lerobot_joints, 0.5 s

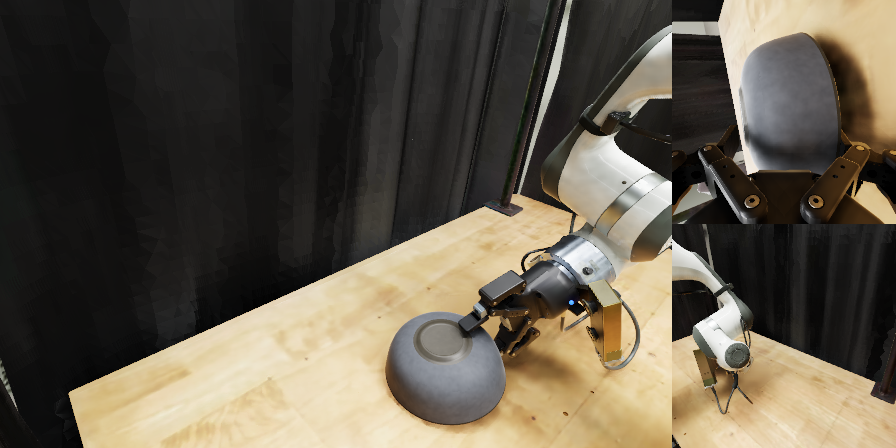R joints 29 39 -33 -130 100 105 -69, 502 150 61, 19 84 -51, -13 -50 -86, 87. Camera 267 573 484, 71 -52 -47, -57 -82 5
{"j1.pos": 29.4, "j2.pos": 39.0, "j3.pos": -32.9, "j4.pos": -130.3, "j5.pos": 100.1, "j6.pos": 104.9, "j7.pos": -69.5, "grip.pos": 100}

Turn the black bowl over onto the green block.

{"j1.pos": 30.3, "j2.pos": 39.4, "j3.pos": -33.7, "j4.pos": -130.0, "j5.pos": 100.0, "j6.pos": 105.8, "j7.pos": -69.6, "grip.pos": 100}
